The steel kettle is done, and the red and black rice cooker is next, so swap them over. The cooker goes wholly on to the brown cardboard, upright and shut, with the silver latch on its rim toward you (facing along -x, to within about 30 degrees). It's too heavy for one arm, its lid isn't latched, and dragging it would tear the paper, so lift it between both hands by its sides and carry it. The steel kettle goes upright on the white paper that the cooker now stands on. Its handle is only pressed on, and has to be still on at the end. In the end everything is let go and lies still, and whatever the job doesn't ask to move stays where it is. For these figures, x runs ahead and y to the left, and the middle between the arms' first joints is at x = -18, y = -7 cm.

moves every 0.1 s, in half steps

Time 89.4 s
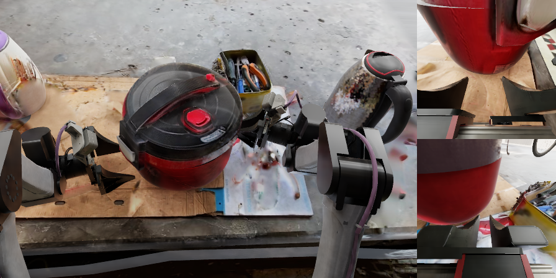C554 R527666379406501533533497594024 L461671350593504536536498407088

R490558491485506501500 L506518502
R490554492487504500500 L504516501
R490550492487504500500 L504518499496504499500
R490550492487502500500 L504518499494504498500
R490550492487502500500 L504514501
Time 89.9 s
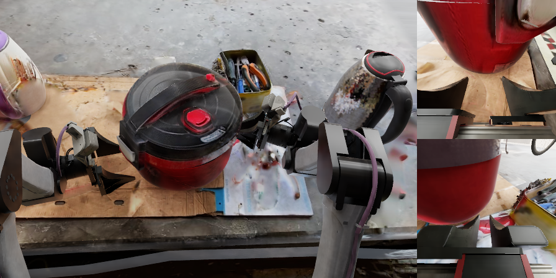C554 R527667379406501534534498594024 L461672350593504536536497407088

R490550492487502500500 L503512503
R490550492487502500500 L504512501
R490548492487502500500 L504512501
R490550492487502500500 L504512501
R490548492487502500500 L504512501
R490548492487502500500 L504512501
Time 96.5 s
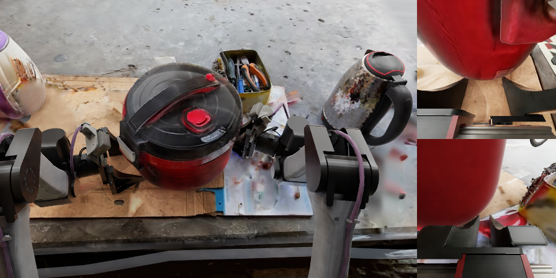C554 R522676378408503539540503592024 L467675351595503532532497405088

R437470456503462505500 L525468502512508502500
R438462458505462504500 L525462502515510501500
R437456460507460504500 L525456502516510501500
R436448464509460503500 L525452502518510502500
R435444466509458503500 L525448500520508502500
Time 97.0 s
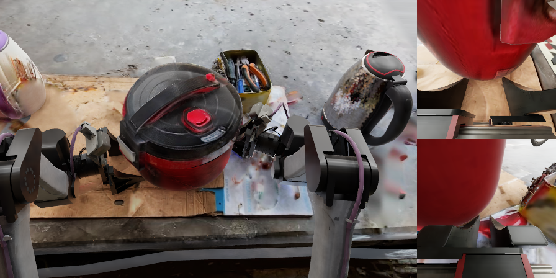C554 R522676378408503539539503592024 L467675351595503532532497405088

R435440468511456504500 L527446501522506503500
R434440470513456504500 L527446501522504505500
R434440470513456504500 L527446501520502504500
R434440470511456504500 L528444499522500505500
R434440470511456504500 L528444499520500504500
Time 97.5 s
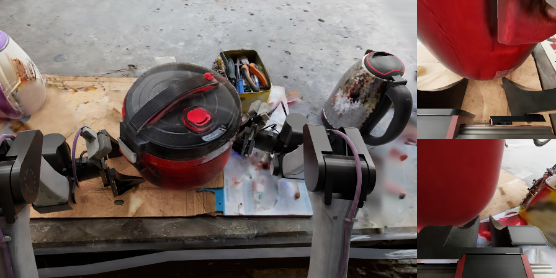C554 R521676380407503537537503593024 L467675351593504537537499407088

R436440470512454502500 L528444499520500504500
R435440468512454502500 L528442499520500504500
R435438468514454502500 L530442497518500502500
R437438469516454503500 L530442497518500502500
R437436467515454505500 L530440499518500502500
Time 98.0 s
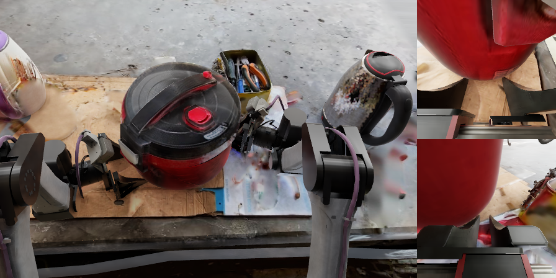C554 R520676381406504534534505594024 L468675350590504543543500410088

R437436467515454505500 L530436499518500502500
R436434464513454504500 L530434497518500502500
R436432464511454504500 L530432499516500501500
R437434462511452504500 L530432499516500501500
R437434462513452504500 L530432499516498501500
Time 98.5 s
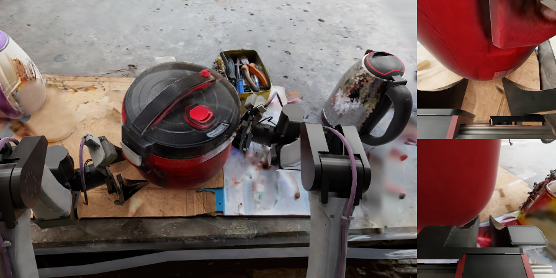C554 R519676383405504532532505595024 L469675348587506549550501413088

R437434460513452504500 L530432499516498501500
R436436458513450506500 L528432499516498501500
R436436458513450506500 L527430501517498499500
R437440456510450508500 L527430501517498499500
R437440454508452507500 L525432502515498499500
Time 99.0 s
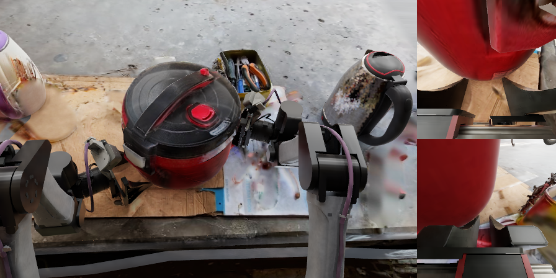C554 R518676385404504529529504596024 L470675347583509556556500417088

R438442452506452506500 L525432500515498499500
R436444451505450504500 L525432500515498499500
R435444453505450504500 L525432500515498499500
R435444453511452506500 L525432502516498497500
R435446453513454506500 L525434502516498497500
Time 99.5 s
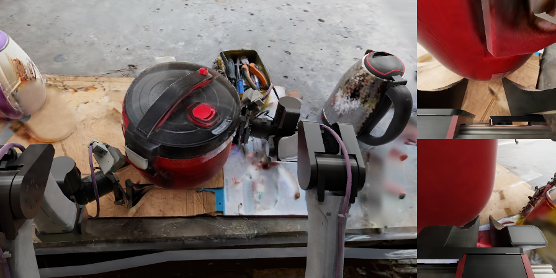C554 R517676386403505526526507596024 L471675345578511561561499421088

R437450456508454507500 L525436502514498496500
R438452458508454507500 L523438501514496496500
R440454459508456507500 L521442501514496496500
R443458462506458506500 L521446501512496496500
R445460463506460506500 L521448501511496497500
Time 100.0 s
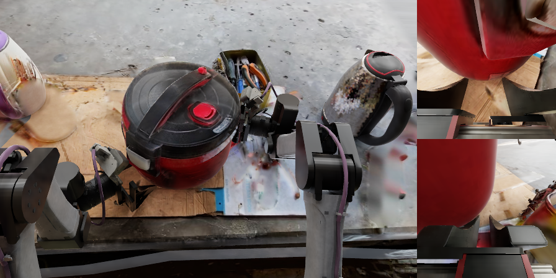C554 R516676387403504522523507597024 L471675344574512566566499425088

R446462465507462504500 L519452500509498497500
R450466467507466504500 L517454499509498497500
R452468467509468505500 L515458501509500497500
R456472468507472504500 L513462498508500496500
R457474471507472504500 L511464497508500496500
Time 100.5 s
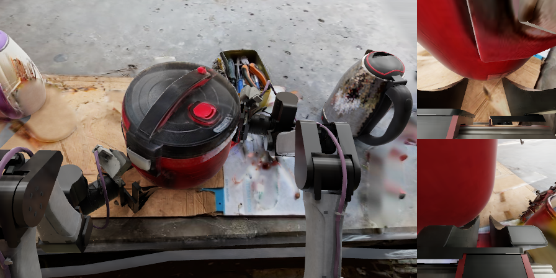C554 R515676387402504520520508598024 L472675343571514569570498428088

R458476474507474504500 L511466497506502496500
R461476477505476504500 L509468499506502496500
R463476477505478504500 L507468498506502496500
R465476480505480504500 L507470498506502496500
R465476480505480504500 L507468498505502497500
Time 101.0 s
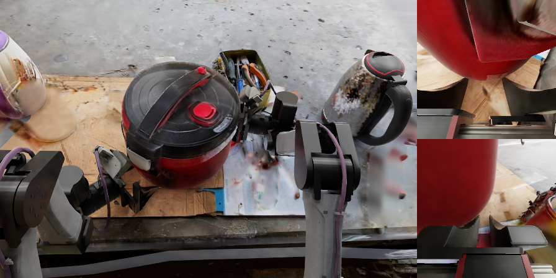C554 R515676387402504519520507598024 L472675343571514569570498429088

R465476480505480504500 L507468498507502498500
R465476480505480504500 L506468500507502498500
R465476480503480503500 L504468499508504496500
R465476480503480503500 L504468499508504496500
R465476480503480503500 L506468500507504498500
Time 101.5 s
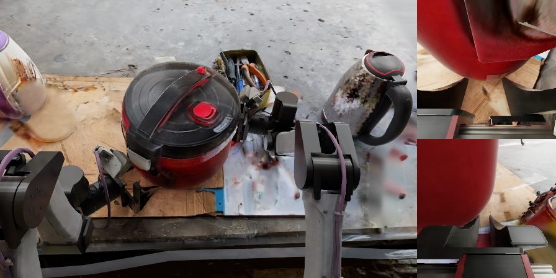C554 R515676387402504519519506598024 L472675343571514569570497429088

R465476480503480503500 L506468500507504498500
R465476480503480503500 L504468499508504496500
R465476480505480504500 L504468499508504496500
R465476480505480504500 L506468500508504496500
R465476480503480503500 L506468500508504496500
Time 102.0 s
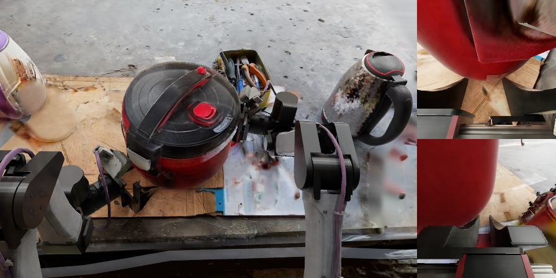C554 R515676387402504519519506598024 L472675342571514569570497429088

R465476480503480503500 L504468499508504496500
R465476480503480503500 L504468499508504496500
R466476480503482503500 L506468500508504496500
R465476480503480503500 L506468500508504496500
R500500500500500500500 L500500500500500500500
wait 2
R497500497
R500498500 L496498499
R504496501 L493496496
R513490506502502501500 L486494491503504499500
R520486511504502499500 L477492488503506499500
R532480511506506500500 L471490486505512497500
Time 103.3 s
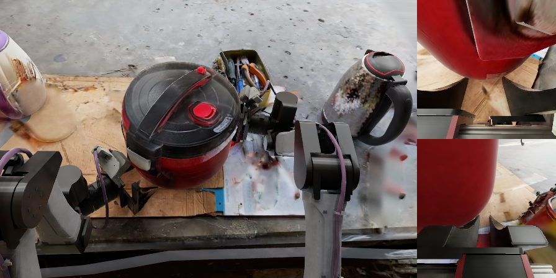C554 R515676387402504519519506598024 L472674342572514568569497427088

R544474513508510501500 L465490491506516496500
R558468504508514501500 L465490499506520496500
R566464497504518501500 L468492508508524496500
R570458485502520501500 L470494513508528494500
R571452481500524500500 L473496512508530494500
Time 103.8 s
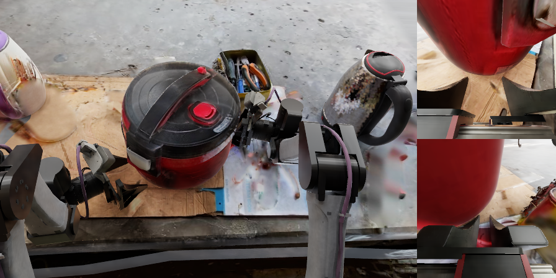C554 R518676383403503523523505597024 L466673344580509559559497419088

R563452487503524499500 L477498513506530496500
R554450495507522498500 L479496514506530496500
R544450506509518499500 L481496519508530496500
R541454511511516499500 L483498520508530494500
R531454514509514499500 L488500517508526496500
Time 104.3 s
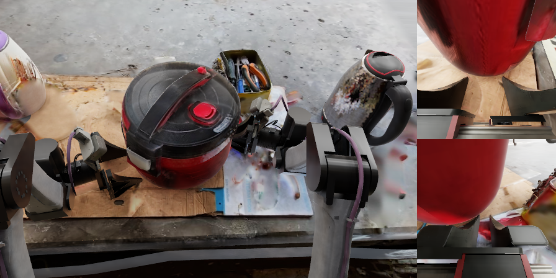C554 R521675379404504528528506596024 L464674349590505544544496410088

R525456513509512499500 L491500514506522496500
R518454510509512499500 L496498511507514498500
R516454509509512499500 L501498509505508497500
R515456511509510499500 L501498504
R509454511509508499500 L503500505
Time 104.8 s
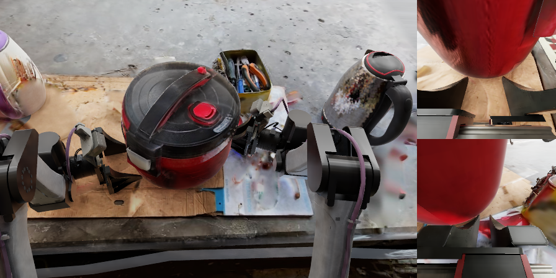C554 R522675378405504532532507594024 L465674352593502536536499407088

R503456509509506499500 L506500506
R499454508511506499500 L508500509
R496454505511504499500 L508500509
R492454504508504501500 L511500512
R492454504508502501500 L511500512
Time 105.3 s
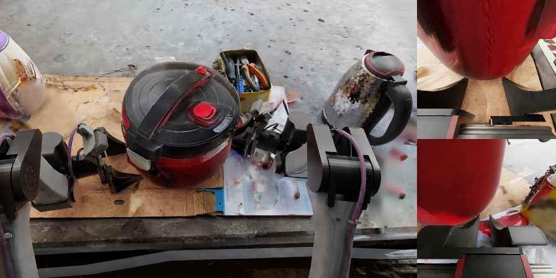C554 R522675378406504535535507593024 L466674352594501535535498406088

R492456504508500501500 L511500512
R492456504509500499500 L511500510
R492456504509498499500 L511498510
R492454504511498499500 L511498510
R492454504511498499500 L511498510
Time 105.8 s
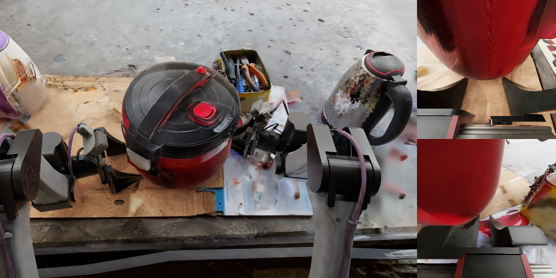C554 R522675378407505536536507593024 L466674352594501535535497406088

R492454504511498499500 L511498510
R492454504511498499500 L511498510
R492454504511498499500 L511498510
R492454504511498499500 L511498510
R492456504511496499500 L511498510
R492456504511496499500 L511498510
R492458504513494500500 L511498510
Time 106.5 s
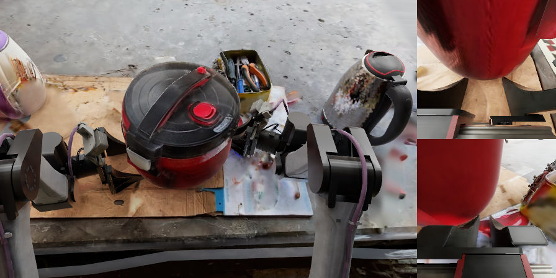C554 R522675378407506538538508592024 L466674352594501535535497406088

R492458504513494500500 L511498510
R492458504513494500500 L511498510
R492458504512494502500 L511498510
R492458504512494502500 L511498510
R492458504510494501500 L511498510
R491460501510494501500 L511498510
R491460501510492501500 L510498509
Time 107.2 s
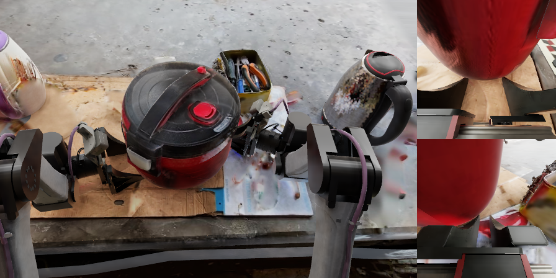C554 R522675378408505538538507592024 L466674352594501535535496406088

R491460501510492501500 L510498509
R491460501510492501500 L510498509
R491460501510492501500 L509498511
R491460501510492501500 L510498509
R491460501510492501500 L509498511
R491460501510492501500 L510498509
R491462501510494501500 L510498509
R492464499508492501500 L509498511
R492468497508492501500 L507498511
R491472495506490502500 L507496511
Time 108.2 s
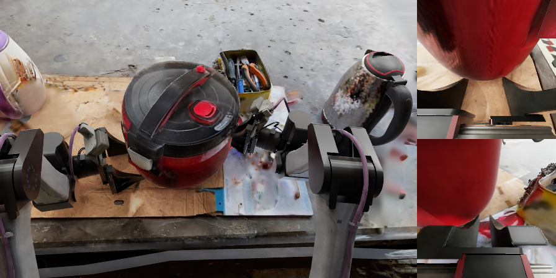C554 R522674379408505540540506592024 L467674352594501534534496406088

R492472493506490502500 L507496511
R490472492506490502500 L507496511
R492472493506490502500 L507496511
R492472493506490502500 L507496511
R492472493506490502500 L507496511
R490472492506490502500 L507496511
R492472493506490502500 L507496511
R492472493506490502500 L507496511
R490472492506490502500 L507496511
R478488482505482504500 L506496515503502503500
R465502472503476505500 L507496517
R459500465501472504500 L511492516508504503500
R452502459496468505500 L517488512509504503500
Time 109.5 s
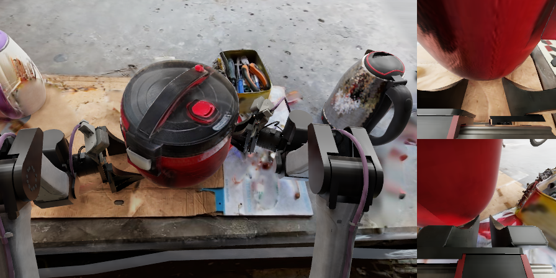C554 R522672380408504540540503592024 L467675352594502533533495406087

R446498453496464505500 L524482510510506501500
R439492448498460506500 L528474509514510502500
R440484451501460504500 L535468509516512503500
R440476453503460505500 L539458511520514504500
R440466457505460504500 L539450511524516504500
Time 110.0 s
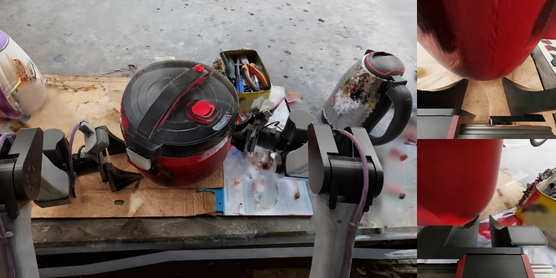C554 R522672380408504539539503592024 L467675353595501532532496406087

R442456460509460505500 L541440511526516504500
R444446465511462504500 L540432513528516503500
R447438468513462504500 L538424513532518504500
R450434467513464504500 L539416511534520505500
R451434465511464504500 L535408507536522506500
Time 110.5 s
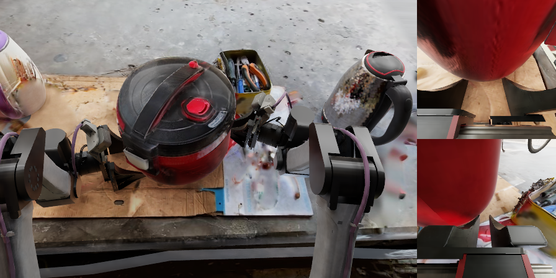C554 R522668381408502538538498592023 L467675354594502534534497406087

R453442463508466503500 L537402504534522505500
R456450467506470502500 L537398504535522503500
R456458467504472501500 L535396501535522503500
R456466467501472503500 L534394501533522502500
R456472467499472502500 L532394498534522505500
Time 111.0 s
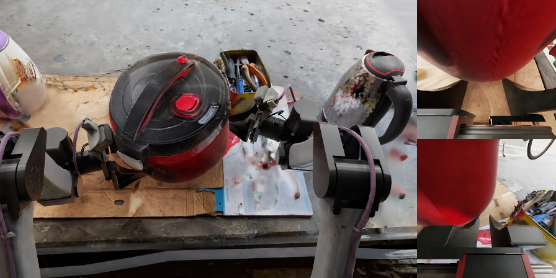C554 R522661381407500537537494593023 L468674354594502534534496406087

R457474465499472502500 L530390497536522506500
R456470467501472503500 L530382497540522505500
R456468467501472503500 L530380497543522504500
R457466465501472503500 L530376497543522504500
R457466465499472502500 L530376497542524506500
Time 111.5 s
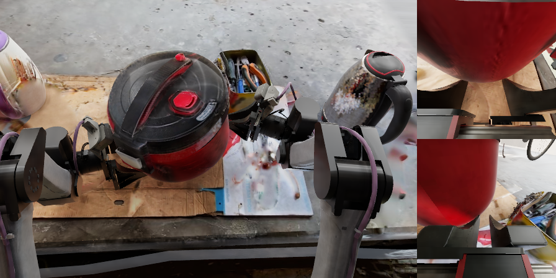C554 R522659381407500537536495593024 L468674354594503534534492406087

R457470465499472502500 L531378495540524505500
R457472465500474500500 L528374497547524505500
R458480467499474502500 L526376498549522506500
R460486468499474502500 L522384497544520506500
R462496468497476501500 L520392496540520505500
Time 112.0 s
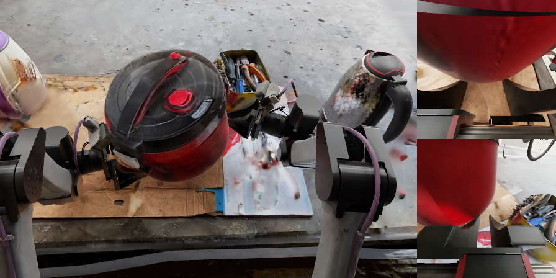C554 R522657381407500536536495593024 L469673353594503534534490407087

R463502471496478501500 L517392499542518506500
R463506471496478501500 L515394501542518506500
R465508474496478501500 L513398500540516505500
R464510475496478501500 L510400501540514505500
R461512477496478501500 L509404499538510506500
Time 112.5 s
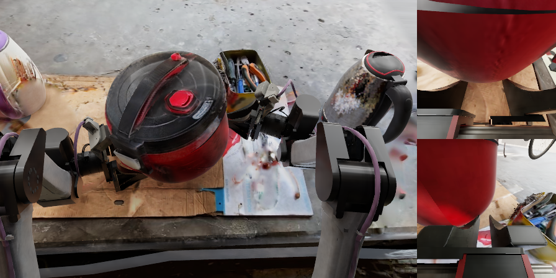C554 R522658381407501536536496593024 L469674353594503535535490407087

R458514480496478501500 L505406497536508506500
R458516482495478503500 L501410498536506506500
R457518484495476503500 L499412497534504507500
R454524485493476502500 L497414497530502506500
R453532484491476501500 L496416494530500506500
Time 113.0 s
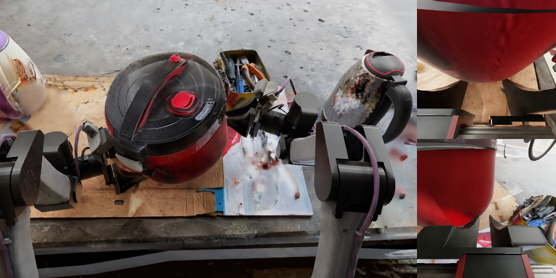C554 R521657382407501536536494593024 L468674351591505540541491409087

R500500500500500500500 L500500500500500500500
R500500500500500500500 L500500500500500500500
R490500484497492501500 L502496501
R491502482497492501500 L502496501
R491504482497492501500 L502496501
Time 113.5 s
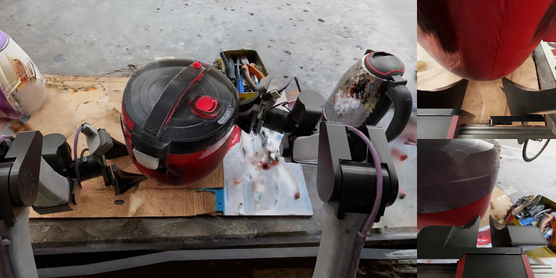C554 R523655384408500540539492592024 L467674351591505542542492410087

R491510482496492501500 L502496501
R489516482494492500500 L502496501
R489516482494492500500 L502496501
R489516482494492500500 L502496501
R489518482493492502500 L502496501
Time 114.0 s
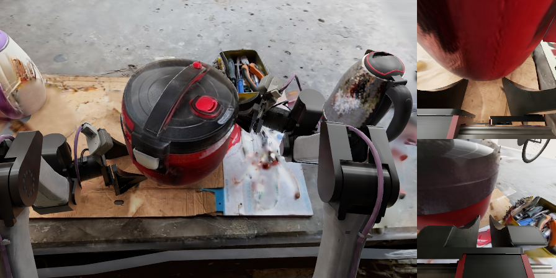C554 R523654384408500540539491592024 L467674351591505542542492410087

R489518482493492502500 L502496501
R496518482491492501500 L502496501
R500520481491492501500 L502496501
R516522478491492501500 L502496501
R529524476491492501500 L502496501
R544530464489490501540 L502496501
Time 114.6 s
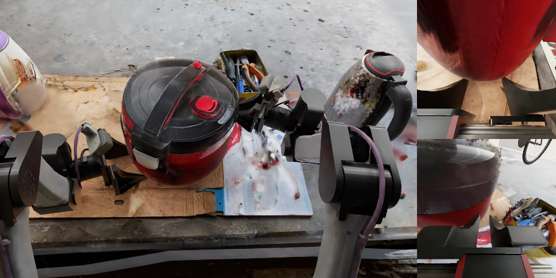C554 R525652384408499538538490592032 L467674351591505542542492410087

R554540457487492500540 L502496501
R550558437480488502540 L502496501
R542578423472488501525 L502494501
R543590415468490500517 L502496501
R546590418475492500505 L502496501
